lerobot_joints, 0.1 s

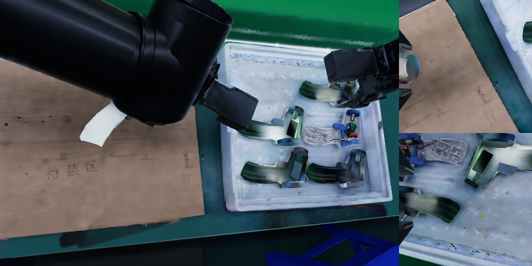R joints -55 -72 82 -127 20 53 75, 363 -345 122, 3 -15 -99, 100 8 2, 56. L joints 93 151 66 -125 33 60 -33, 327 48 93, 2 -12 -99, -89 46 -7, 47. Camera 154 201 697, 18 -35 -92, -7 -94 34
{"right_j1.pos": -54.7, "right_j2.pos": -71.8, "right_j3.pos": 82.2, "right_j4.pos": -126.5, "right_j5.pos": 20.2, "right_j6.pos": 52.8, "right_j7.pos": 75.4, "right_grip.pos": 53, "left_j1.pos": 92.9, "left_j2.pos": 150.7, "left_j3.pos": 65.9, "left_j4.pos": -124.5, "left_j5.pos": 33.0, "left_j6.pos": 59.9, "left_j7.pos": -32.9, "left_grip.pos": 44}

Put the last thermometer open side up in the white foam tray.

{"right_j1.pos": -51.8, "right_j2.pos": -77.2, "right_j3.pos": 76.9, "right_j4.pos": -132.4, "right_j5.pos": 9.4, "right_j6.pos": 48.5, "right_j7.pos": 65.4, "right_grip.pos": 53, "left_j1.pos": 94.5, "left_j2.pos": 147.2, "left_j3.pos": 69.9, "left_j4.pos": -119.7, "left_j5.pos": 36.9, "left_j6.pos": 53.8, "left_j7.pos": -36.6, "left_grip.pos": 3}
